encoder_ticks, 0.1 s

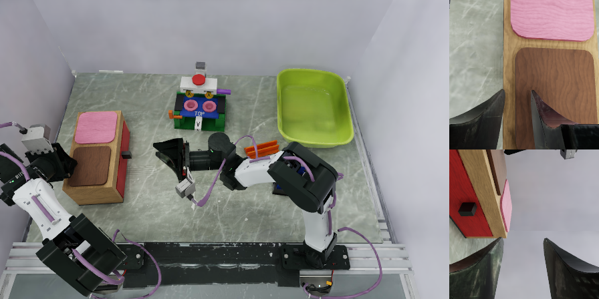R joints 52 113 54 58 -42 -90, 257 159 193, -7 100 -1, 1 1 100, 46. L joints 49 58 40 -30 42 24, 240 426 153, 83 -5 -56, 6 -98 18, 31. Camera -178 0 946, 51 -3 -86, -1 -100 4
2638,3336,2660,2710,1565,1025,46,2605,2713,2501,1707,2520,2322,31

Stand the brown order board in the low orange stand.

2640,3345,2660,2719,1567,1025,46,2600,2711,2494,1702,2513,2315,30
